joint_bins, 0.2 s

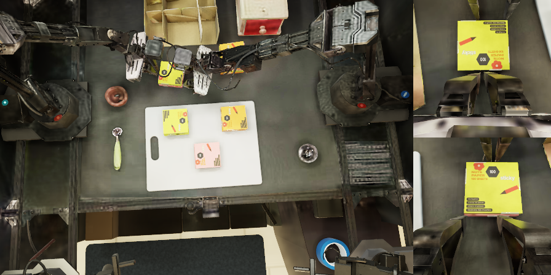R joints -10 25 17 2 10 -2, 88 60 23, 10 60 -79, 99 -16 0, 40. L joints 34 0 51 -55 26 91, 122 158 26, -10 -51 -86, -98 18 1, 4. Camera -312 13 1002, 20 -1 -98, -5 -100 0

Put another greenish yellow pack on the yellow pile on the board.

128 128 128 128 128 128 177 128 128 128 128 128 128 14
